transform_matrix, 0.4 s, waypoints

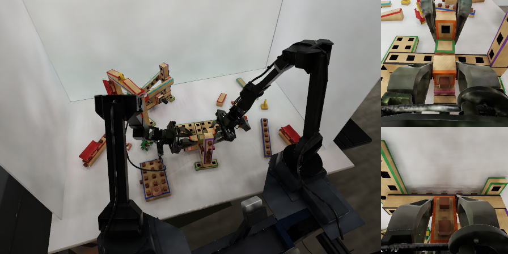R 288 -118 58, 10 47 -88, -98 21 0, 31. L 306 -33 71, -16 -88 -45, -98 18 0, 31. Camera -220 190 828, 60 -24 -76, -38 -92 -1
right matrix: -0.180 -0.979 0.099 0.288 -0.861 0.205 0.465 -0.118 -0.476 -0.001 -0.880 0.058; gripper: 0.031
left matrix: -0.077 -0.984 -0.162 0.306 -0.440 0.179 -0.880 -0.033 0.895 0.003 -0.447 0.071; gripper: 0.031

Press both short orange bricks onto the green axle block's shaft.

right matrix: -0.144 -0.985 0.090 0.285 -0.856 0.170 0.488 -0.100 -0.496 -0.007 -0.868 0.063; gripper: 0.000
left matrix: -0.114 -0.969 -0.221 0.287 -0.423 0.249 -0.871 -0.056 0.899 -0.006 -0.438 0.074; gripper: 0.000
